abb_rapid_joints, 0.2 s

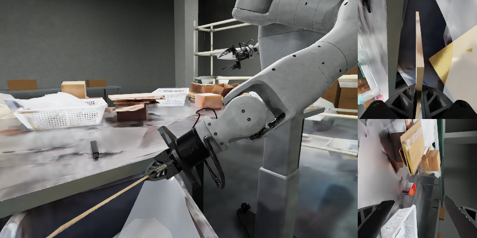R joints -81 -9 77 -108 -11 -26 19, 498 -223 333, 67 66 -34, 24 24 94, 71. L joints 159 -91 -138 -102 58 -12 2, 1 587 40, 58 58 -57, -56 -21 -80, 3. Camera -381 778 266, 78 -59 -21, -61 -80 -2
T_ROB_R: MoveAbsJ [-80.6,-8.8,77.0,-107.7,-11.3,-25.5,18.5], vmax, fine, tool0;
T_ROB_R: g_MoveTo 71.3;
T_ROB_L: MoveAbsJ [159.3,-91.0,-137.6,-102.3,57.6,-12.5,2.2], vmax, fine, tool0;
T_ROB_L: g_MoveTo 2.9;

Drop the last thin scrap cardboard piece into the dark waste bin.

T_ROB_R: g_MoveTo 71.9;
T_ROB_L: MoveAbsJ [149.7,-86.8,-135.5,-95.4,66.6,-4.9,-7.8], vmax, fine, tool0;
T_ROB_L: g_MoveTo 0.0;
